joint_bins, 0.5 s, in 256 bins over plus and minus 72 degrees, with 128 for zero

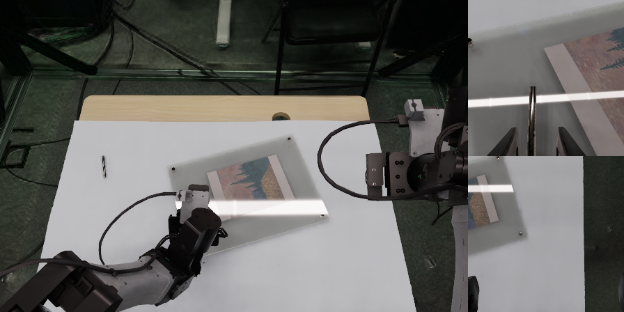R joints -12 78 98 -83 -5 -12, 280 -275 297, 46 -1 -89, 2 -100 1, 98. L joints -39 94 28 26 -28 -22, 333 69 33, 82 -4 -57, -5 -100 1, 29. Camera -4 -15 849, 50 1 -86, 0 -100 -1

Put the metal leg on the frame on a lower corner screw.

128 128 128 128 128 128 255 127 128 128 127 127 128 72
